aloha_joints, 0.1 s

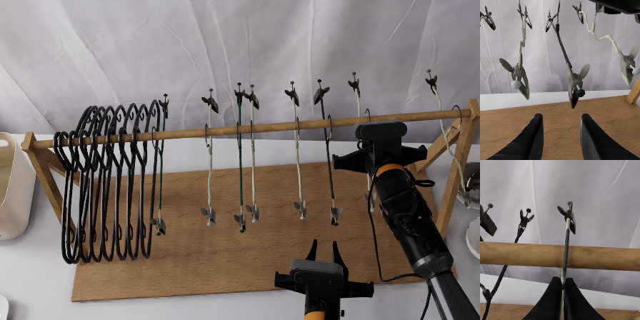R joints 11 112 -102 -24 20 27, 568 -136 332, 92 15 -36, 17 -99 0, 2. L joints -70 110 -78 -87 -63 63, 360 -57 269, 98 -4 -18, -4 -100 0, 27. Camera 10 -1 1075, 55 12 -83, 10 -99 -8
[-1.223, 1.919, -1.363, -1.523, -1.100, 1.096, 0.27, 0.189, 1.946, -1.784, -0.415, 0.349, 0.464, 0.02]

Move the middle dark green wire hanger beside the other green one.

[-1.238, 1.964, -1.449, -1.551, -1.115, 1.140, 0.28, 0.163, 1.930, -1.764, -0.355, 0.336, 0.395, 0.00]
